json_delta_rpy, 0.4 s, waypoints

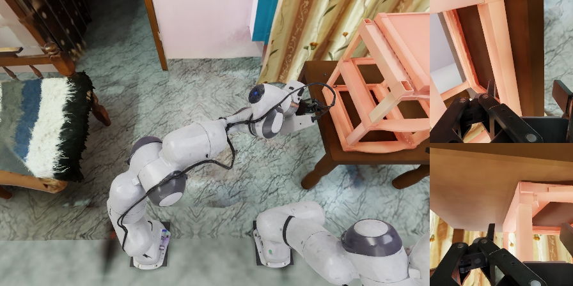R 222 -846 484, 80 7 -60, -11 99 -3, 76. L 394 -433 472, 17 -81 -56, 17 59 -79, 70. Camera -168 -24 1232, 49 0 -87, -1 -100 -1

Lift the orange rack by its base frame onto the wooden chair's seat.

{"right": {"position": {"x": -5.5, "y": 13.0, "z": 1.6}, "rotation": {"roll": 1.7, "pitch": 2.3, "yaw": 0.6}}, "left": {"position": {"x": -0.1, "y": 0.0, "z": 0.0}, "rotation": {"roll": 0.0, "pitch": -0.1, "yaw": -0.1}, "grip": 0.80}}
